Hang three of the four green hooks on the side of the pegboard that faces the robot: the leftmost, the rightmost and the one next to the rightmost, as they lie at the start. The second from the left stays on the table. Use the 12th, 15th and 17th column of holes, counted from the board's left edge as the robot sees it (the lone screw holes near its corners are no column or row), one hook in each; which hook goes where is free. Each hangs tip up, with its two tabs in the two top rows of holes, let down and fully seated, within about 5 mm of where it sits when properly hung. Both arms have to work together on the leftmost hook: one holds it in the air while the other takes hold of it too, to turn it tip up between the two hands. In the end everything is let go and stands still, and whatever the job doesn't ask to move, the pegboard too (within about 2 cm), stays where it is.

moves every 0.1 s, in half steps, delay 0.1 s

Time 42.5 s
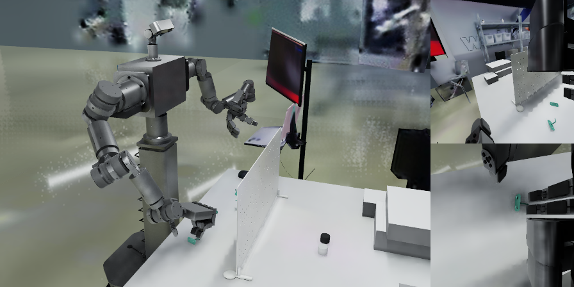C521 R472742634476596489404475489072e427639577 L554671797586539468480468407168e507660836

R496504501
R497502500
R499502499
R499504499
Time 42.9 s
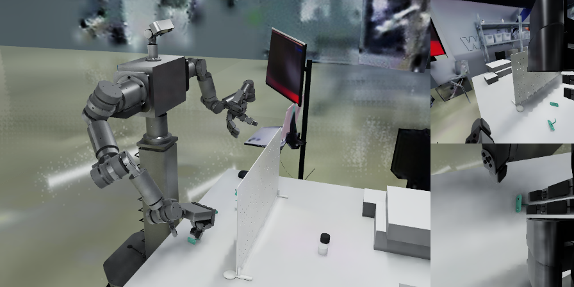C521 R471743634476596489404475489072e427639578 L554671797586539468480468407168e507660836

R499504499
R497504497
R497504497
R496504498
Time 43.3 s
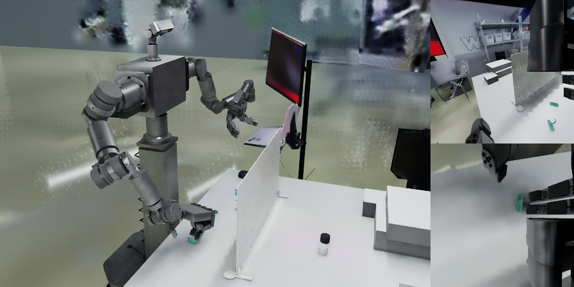C521 R471744633476596489404475489072e427640578 L554671797586539468480468407168e507660836

R497502497
R497502497e508498503
R497502497e508498503
R496502496
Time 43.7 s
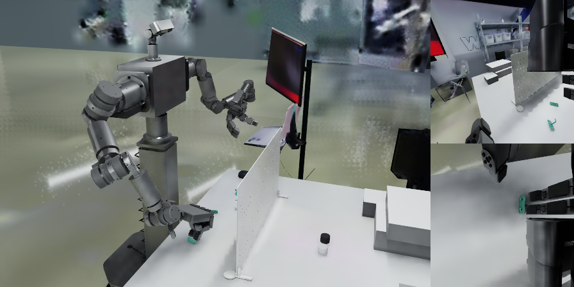C521 R469744633475596490404474489072e427640578 L554671797586539468480468407168e507660836

hold
R499500499
R497500497
R496500496
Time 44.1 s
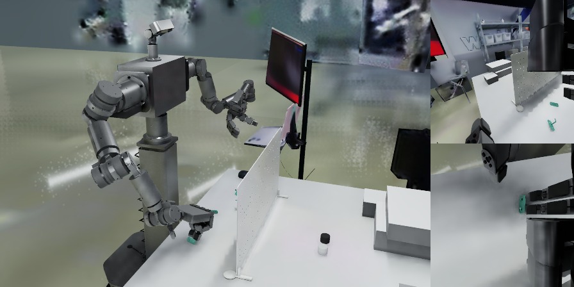C521 R469744633476596490404475489072e427640578 L554671797586539468480468407168e507660836

R497500497
hold
R497500497
R496500496
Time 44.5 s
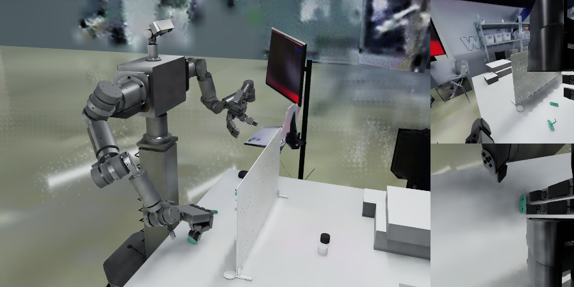C521 R469744632476596490404475489072e427640578 L554671797586539468480468407168e507660836

R496500496
R497502497
R499500499
R497500497
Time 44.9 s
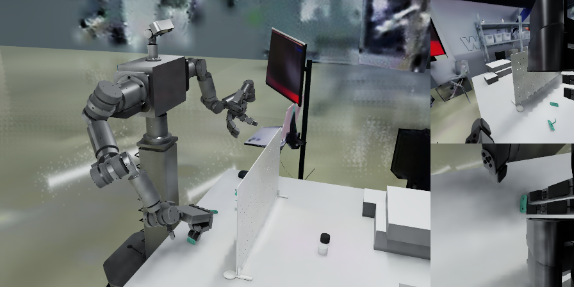C521 R469744632476597490404475489072e427640578 L554671797586539468480468407168e507660836

R497500497
R497502497
R496502496
R497500497
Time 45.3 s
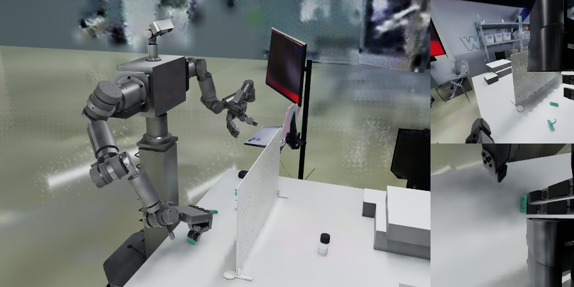C521 R468744631476597490404475489072e426640578 L554671797586539468480468407168e507660836

R499500499
R497502497
R497502494
R496502496
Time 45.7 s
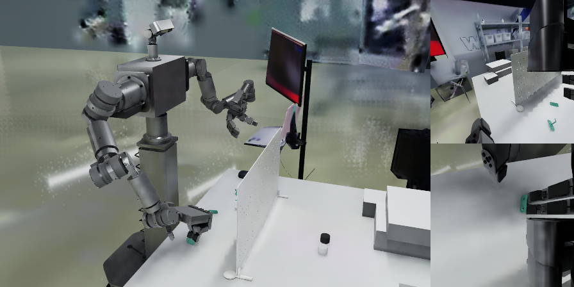C521 R468744630476597490404475489072e426640578 L554671797586539468480468407168e507660836

hold
R497502497
R497502497
R497502497
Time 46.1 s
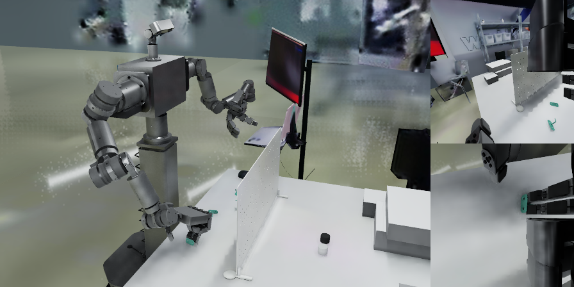C521 R467745630476597490404475489072e426640578 L554671797586539468480468407168e507660836

R497502497
R497502497
R497504497
R497504497
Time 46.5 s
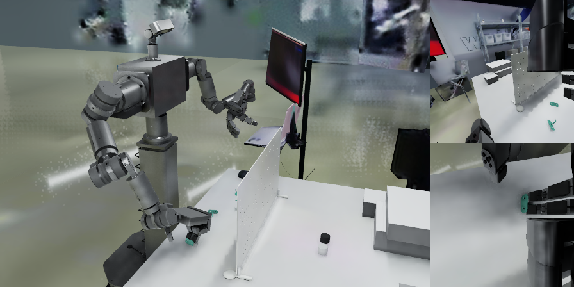C521 R467745629476597489404475489072e426640578 L554671797586539468480468407168e507660836

R497502497
R497502497
R497502497
R497502497
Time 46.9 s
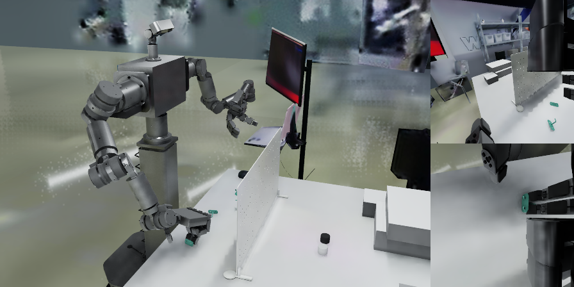C521 R466746628476597489404475489072e425641578 L554671797586539468480468407168e507660836

R496502498
R496504498
R497500497
R497498497
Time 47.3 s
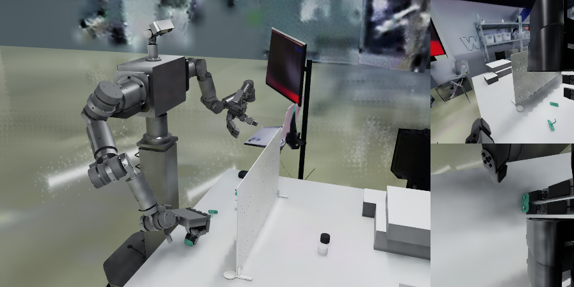C521 R466746628476597490404475489072e425641578 L554671797586539468480468407168e507660836

R497498497
R499496499
R499496499
R497498497
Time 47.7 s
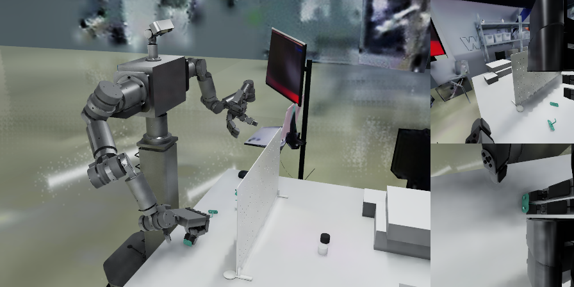C521 R465746628476596490404475489072e425640577 L554671797586539468480468407168e507660836

R497496497
R499496499
R499496499
R500496497
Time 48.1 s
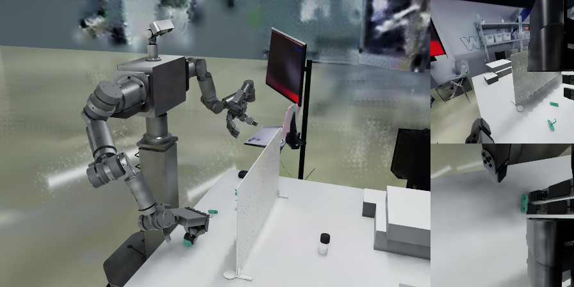C521 R464745628476596490404475489072e424640577 L554671797586539468480468407168e507660836

R500496497
R499494499
R499494499
R499496499
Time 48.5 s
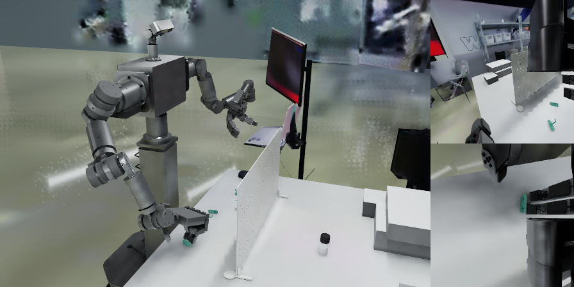C521 R464744627476596490404475489072e424639576 L554671797586539468480468407168e507660836

R499496499
R499496499
R499496499
R499496499
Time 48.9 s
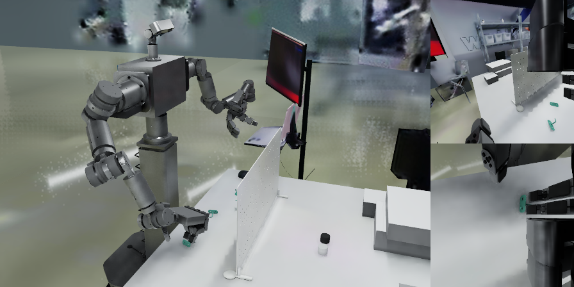C521 R464743627476596490404475489072e424638575 L554671797586539468480468407168e507660836

R499496499
R500494500
R500494500
R500496500
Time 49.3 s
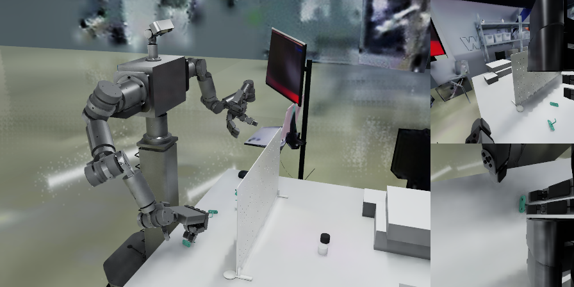C521 R464742627476596490404475489072e423637574 L554671797586539468480468407168e507660836

R499496499
R499496499
R500494497
R499494499
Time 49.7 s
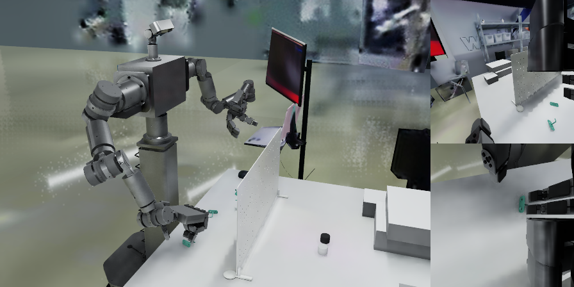C521 R464741627476596490404475489072e423636573 L554671797586539468480468407168e507660836

R500496500
R500496500
R499496499
R499496499
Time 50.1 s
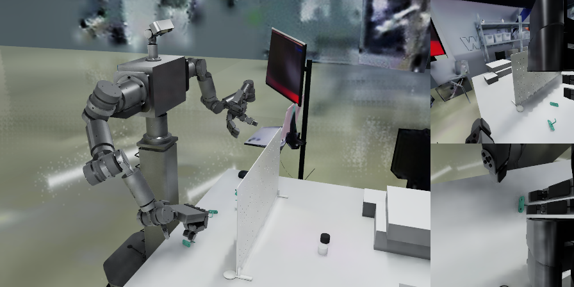C521 R464740626476596490404475489072e423635573 L554671797586539468480468407168e507660836

R499494499
R500494500
hold
hold
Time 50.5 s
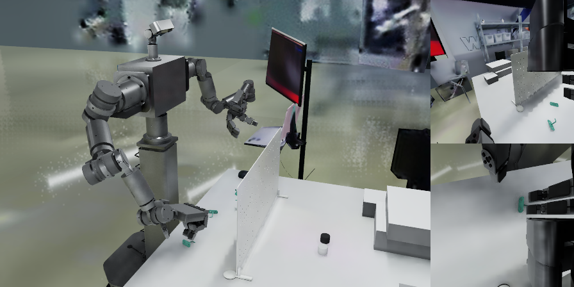C521 R464739626476596490404475489072e422635572 L554671797586539468480468407168e507660836

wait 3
R494500503
R491500505
R493500507
R494500505500502500500
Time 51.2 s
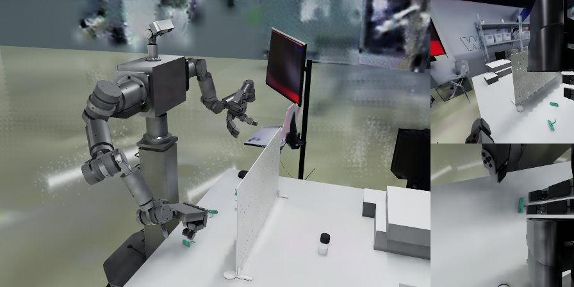C521 R463739627476596489404475489072e422634572 L554671797586539468480468407168e507660836

R494500505
R494500505500502500500
R494500503
hold
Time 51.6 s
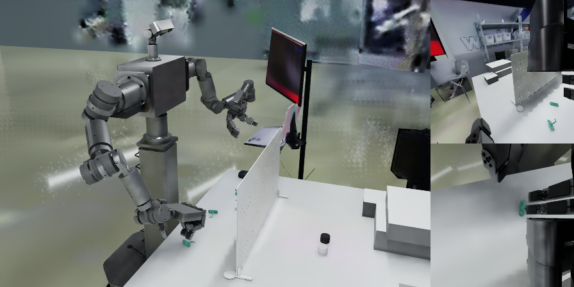C521 R461740628475596489404474490072e421635571 L554671797586539468480468407168e507660836

R499502501501502501500
R497504503
R497504503500504500500
R497502503
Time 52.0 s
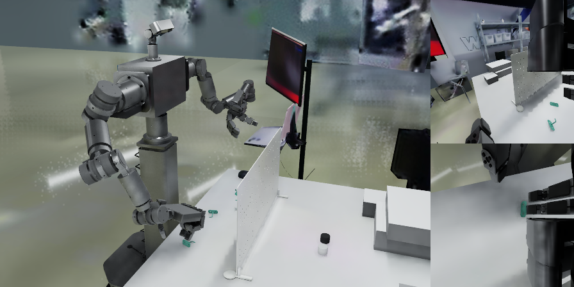C521 R460740628475596490404474491072e420635571 L554671797586539468480468407168e507660836

R497502506
R497502503500502500500
R497504503
R497504503500504500500
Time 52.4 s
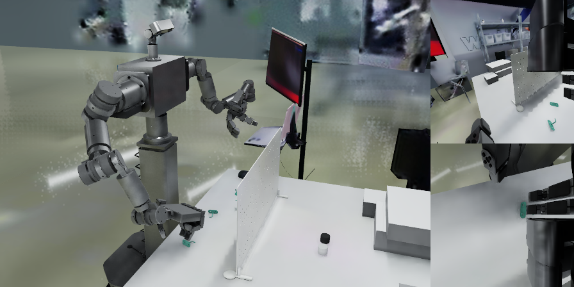C521 R460741629475596490404474493072e419636571 L554671797586539468480468407168e507660836

R497502503
R496502504
R497504503500502500500
hold
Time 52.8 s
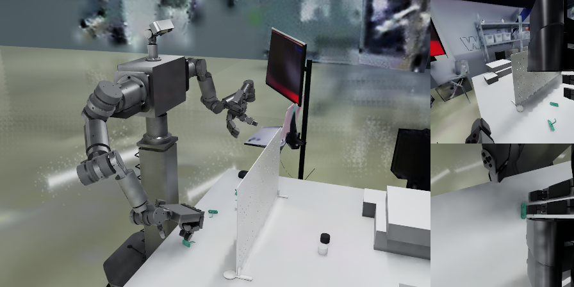C521 R459741629475596491404474495072e418636572 L554671797586539468480468407168e507660836

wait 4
R500502500
R499504499
R500500500
R500500500
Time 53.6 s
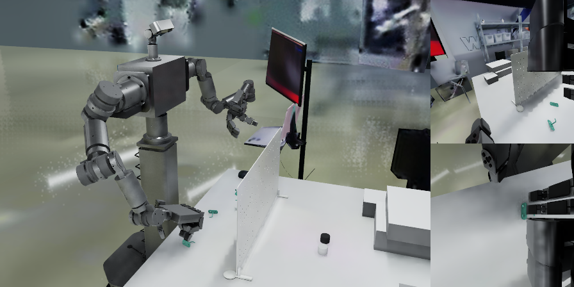C521 R459742629475596491404474495072e418637572 L554671797586539468480468407168e507660836

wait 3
R499500499
R496500496
R497500497
R497500497
R496500496
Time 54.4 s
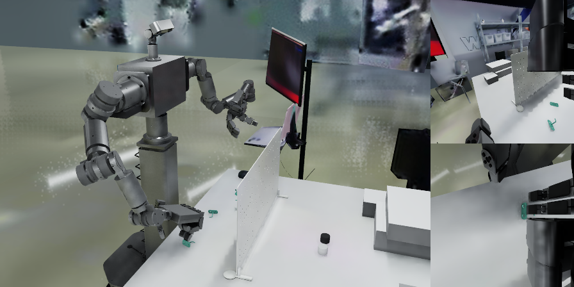C521 R459742629475596491403474495072e417637572 L554671797586539468480468407168e507660836

R496500496
R497502497
R497502497
R496500496
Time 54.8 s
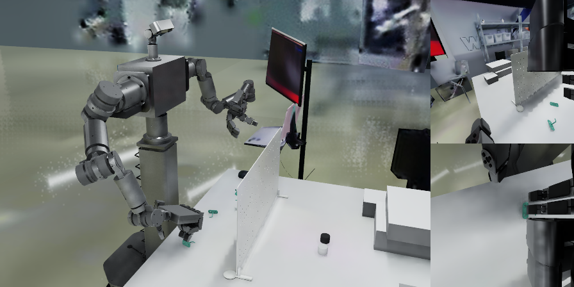C521 R459742628475596491403474496072e417636571 L554671797586539468480468407168e507660836

R497500497
R497500497
R497500497
R497502497
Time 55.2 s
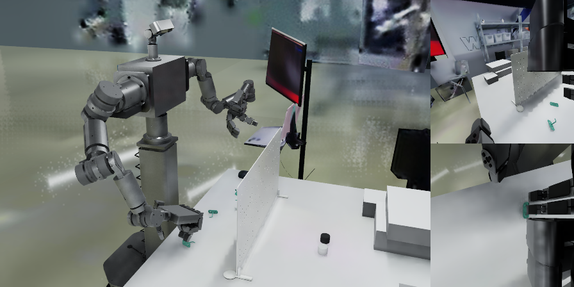C521 R458742627475596491403475496072e417636571 L554671797586539468480468407168e507660836

hold
R497502497
R497502497
R497502497
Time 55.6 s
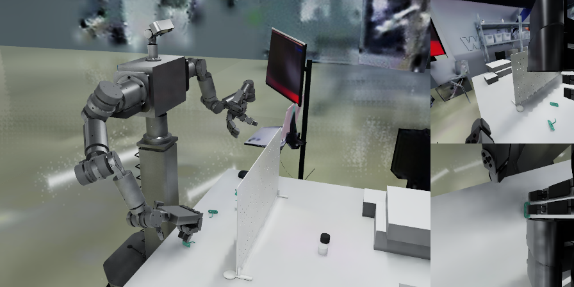C521 R458742627475597491403475496072e417637571 L554671797586539468480468407168e507660836

hold
hold
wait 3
R501494501
R503488503
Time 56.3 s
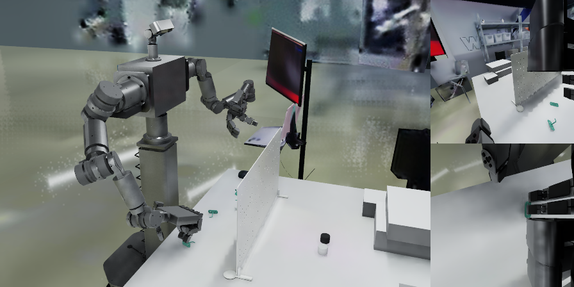C521 R457742627475596491403475496072e416636571 L554671797586539468480468407168e507660836

R504490507
R507494507
R507498507
R507498507
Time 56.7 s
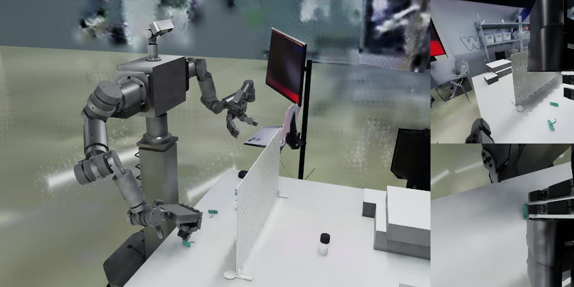C521 R458741628474596491404474496072e416636571 L554671797586539468480468407168e507660836

R504498504
R503500503
R506500503
R504500504
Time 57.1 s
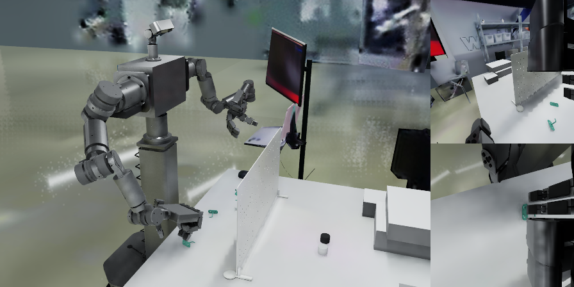C521 R458741629474596491404474495072e417636571 L554671797586539468480468407168e507660836

R504500504
R504500504
R504502504
R503502503
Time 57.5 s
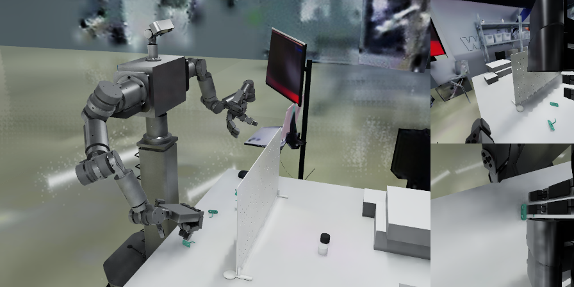C521 R459741630474596491404474495072e417636571 L554671797586539468480468407168e507660836

hold
R500504500
hold
R499502499
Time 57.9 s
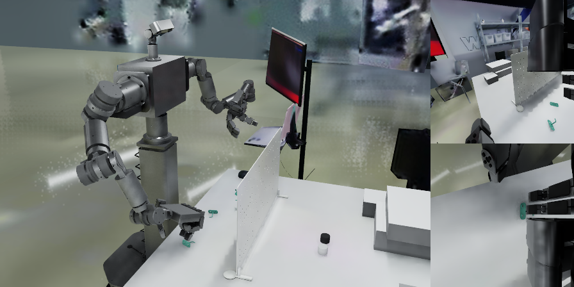C521 R460741630474596491404474496072e418636571 L554671797586539468480468407168e507660836

R497500497
R497502497
hold
R497502497
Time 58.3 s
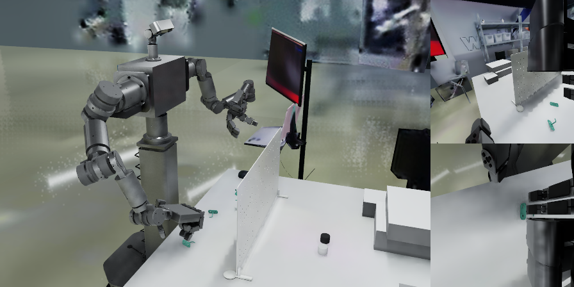C521 R459742629474596491404474495072e418636572 L554671797586539468480468407168e507660836

R497502497
hold
hold
hold
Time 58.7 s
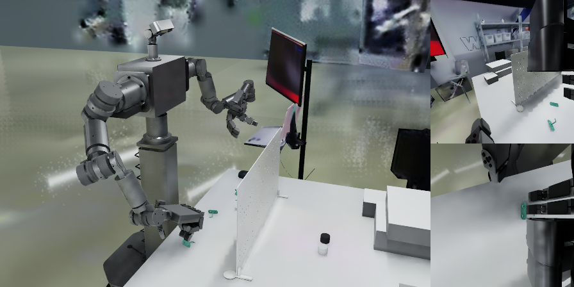C521 R459742629475596491404474495072e418637572 L554671797586539468480468407168e507660836

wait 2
R499500499
R499500496
hold
R499502499
R497502497
hold
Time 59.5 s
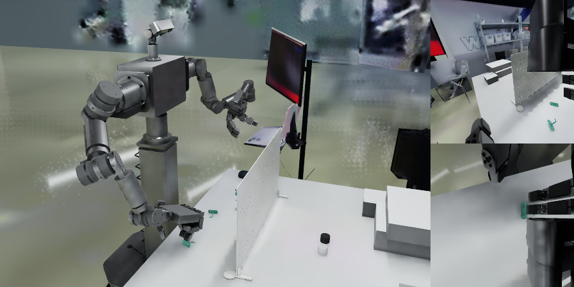C521 R459742629475596491403475495072e418637572 L554671797586539468480468407168e507660836

R499500499
R499500499
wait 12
R499500499
R497500497
hold
hold
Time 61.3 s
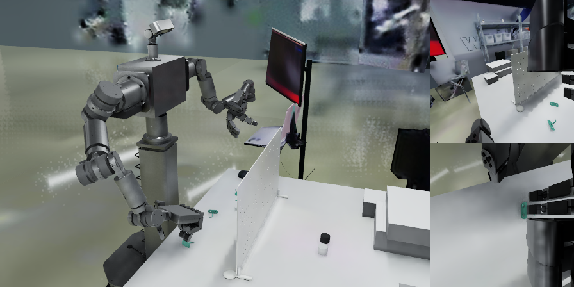C521 R459742628475596491403475495072e417637572 L554671797586539468480468407168e507660836

R497500497
hold
R499500496
R497500497
hold
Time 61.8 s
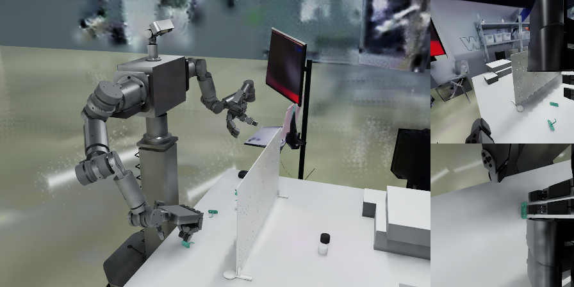C521 R458742627475596491403475496072e417636571 L554671797586539468480468407168e507660836

R497500497
R497500497
R499502499
R497504497
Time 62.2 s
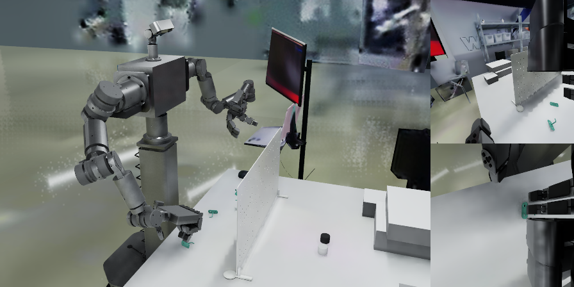C521 R458742627475597491403475496072e417636571 L554671797586539468480468407168e507660836

R497502497
hold
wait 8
R506486503493490490494
R513470505485480481494
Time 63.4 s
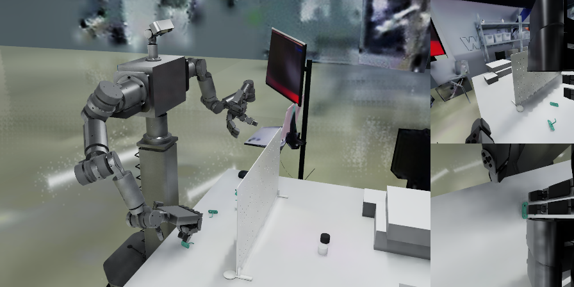C521 R457742627478597488403477493070e417636571 L554671797586539468480468407168e507660836

R520474509487478480493
R524486511488482481495
R521494511489486486500
R519496512492486488494
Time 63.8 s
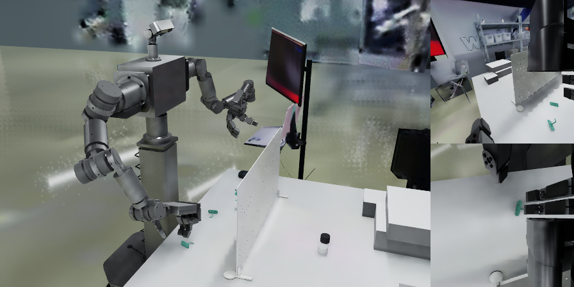C521 R460739628491597477402487482064e417633569 L554671797586539468480468407168e507660836

R518502510492488488493
R517502512493490490500
R515502510495490491500
R512502507495492491500
